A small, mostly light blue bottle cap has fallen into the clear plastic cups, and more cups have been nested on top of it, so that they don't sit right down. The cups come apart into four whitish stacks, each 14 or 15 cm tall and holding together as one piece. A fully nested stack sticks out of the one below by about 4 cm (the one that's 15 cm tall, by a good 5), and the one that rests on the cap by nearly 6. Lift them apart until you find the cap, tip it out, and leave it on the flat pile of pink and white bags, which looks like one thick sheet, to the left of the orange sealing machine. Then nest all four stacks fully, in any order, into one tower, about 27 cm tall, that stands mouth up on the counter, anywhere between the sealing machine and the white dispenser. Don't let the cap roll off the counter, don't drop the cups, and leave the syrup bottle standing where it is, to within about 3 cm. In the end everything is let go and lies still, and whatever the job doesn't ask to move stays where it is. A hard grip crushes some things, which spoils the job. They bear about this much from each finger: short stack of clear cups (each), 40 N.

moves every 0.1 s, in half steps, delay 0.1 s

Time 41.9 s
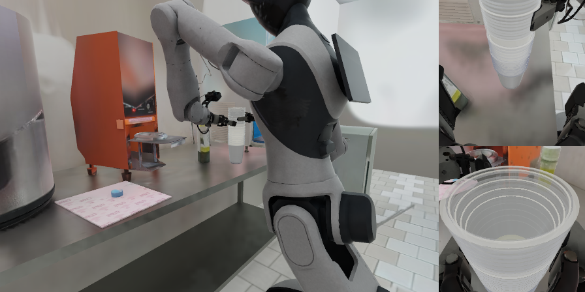C512 R519531555403505477477500597091e625560514 L509534533557526578581501441120e470450443

R500506500499500499530e513496502
R501500499500500500522e514494504
R501504499501500499505
R500504497
hold
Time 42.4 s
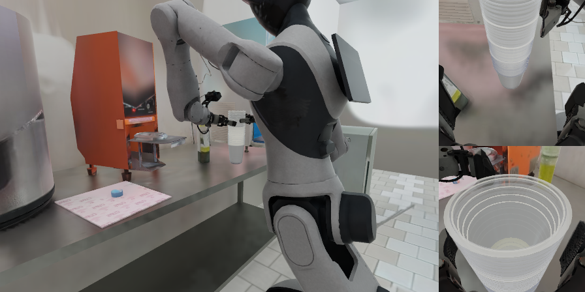C512 R519532555403505477477500597119e626560513 L509534533557526578581501441120e470450443

hold
R510498502
R522496504
R528494507
R528496507e550476514
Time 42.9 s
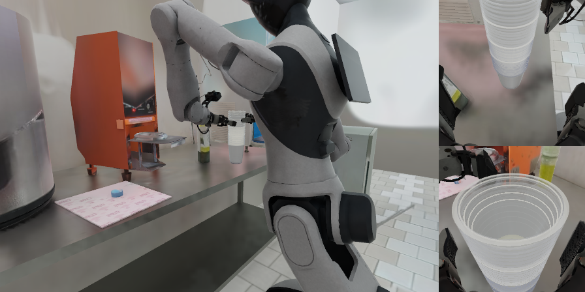C512 R521531555403505477477500597119e629559514 L509534533557526578581501441120e470450443

R528496507e556472517
R531500507
R529496509
R526496509500502497500
R515498505
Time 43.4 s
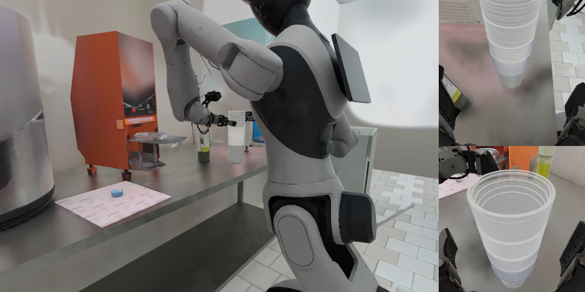C512 R528529557403505477477501597119e638554516 L509534533557526578581501441120e470450443

R514498506500502500500e531480505
R518496508500504500500e535476504
R518502508
R515498505
R515496505501502499500
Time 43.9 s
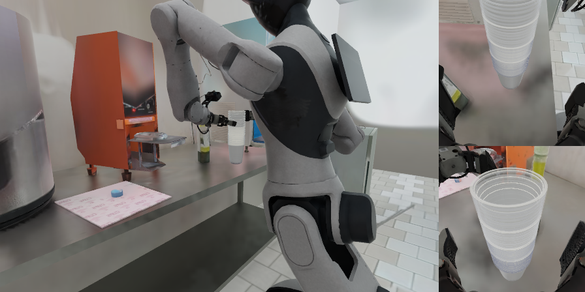C512 R532528559402505479479501598119e644550516 L509534533557526578581501441120e470450443

R515496505
R512496505500502500500e527478503
R512498505e530476503
R511502503500502497500
R508498503
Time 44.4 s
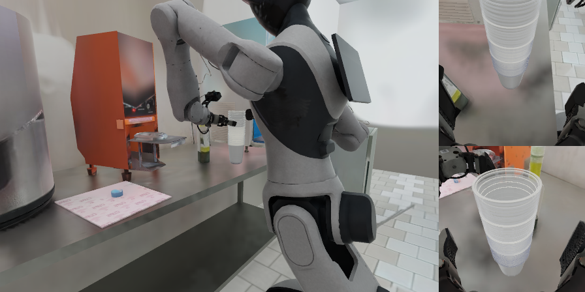C512 R535527560402505481481501598119e648546516 L509534533557526578581501441120e470450443

R508498503
R508498503e521480503
R508498503501502499500e525476504
R505504503
R505502503
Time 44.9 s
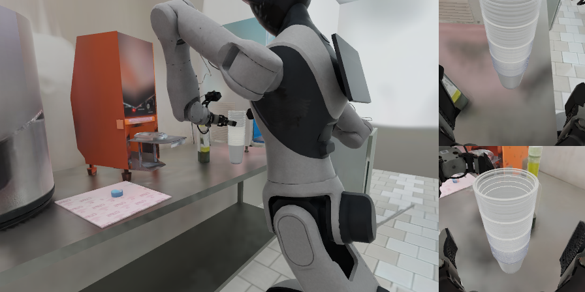C512 R537526560402505482482500598119e652543516 L509534533557526578581501441120e470450443

R507498505
R508498503500502500500e518480502
R508500503e520478501
R508502501
R508500503
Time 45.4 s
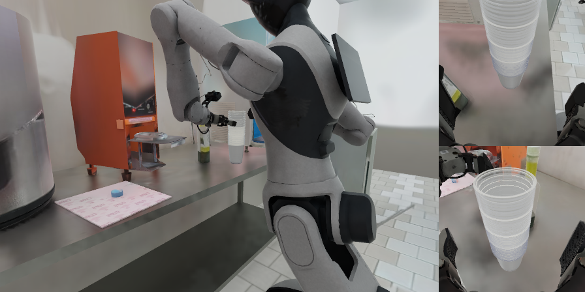C512 R539526561402505483483501599119e654540516 L509534533557526578581501441120e470450443

R508498503500502500500
R505498503e515480502
Re515482505
R501506499
R500502500
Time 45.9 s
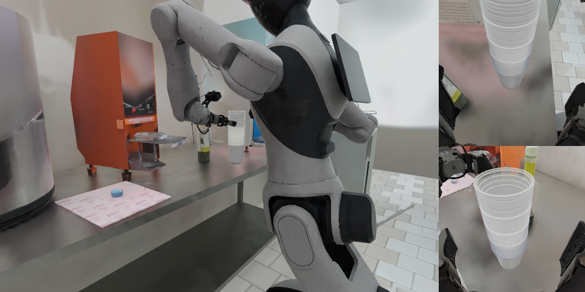C512 R540525562401505484484501599119e657538516 L509534533557526578581501441120e470450443

hold
hold
hold
hold
hold
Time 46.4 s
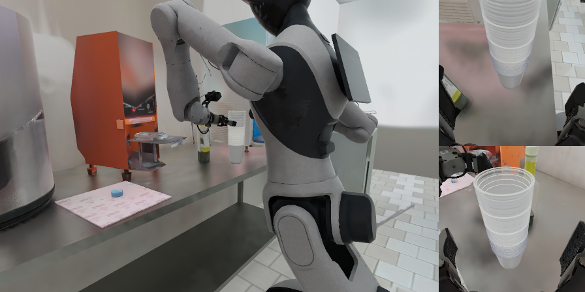C512 R540526562401505484484501599119e657537516 L509534533557526578581501441120e470450443

hold
hold
hold
hold
hold
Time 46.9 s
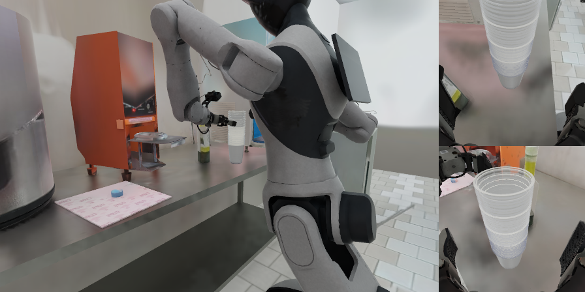C512 R540526562401505484484501599119e657537516 L509534533557526578581501441120e470450443

hold
hold
hold
hold
hold
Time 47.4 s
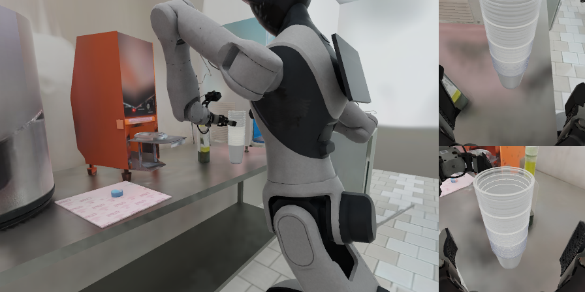C512 R540526562401505484484501599119e657537516 L509534533557526578581501441120e470450443

done
